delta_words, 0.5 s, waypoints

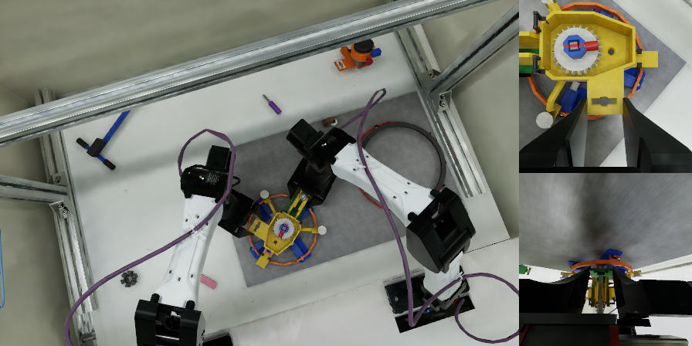R 109 906 110, -10 97 -21, 86 -2 -52, 44. L -17 853 40, 28 94 -18, -53 0 -85, 37. Camera 956, 0 98 19, 100 0 0

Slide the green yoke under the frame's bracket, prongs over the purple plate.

R left 5 up 1 near 8 tipnear 1 tipleft 1 close 44 L right 2 up 1 away 1 tipaway 0 close 37
